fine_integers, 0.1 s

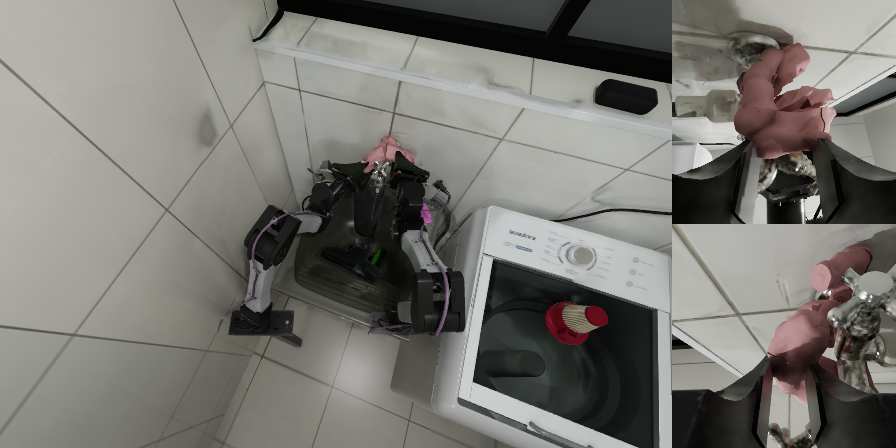R 445 -212 297, 99 -16 5, 7 15 -99, 27. L 453 -121 244, 73 -64 26, -1 37 93, 42. Camera -128 -37 970, 46 2 -89, 1 -100 -2
44470,-21206,29733,-9719,13445,-12301,2667,45314,-12128,24419,11151,7092,4850,4194

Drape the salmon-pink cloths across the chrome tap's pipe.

44394,-21142,29523,-9743,13484,-12271,1969,45313,-12127,24421,11143,7091,4847,4206
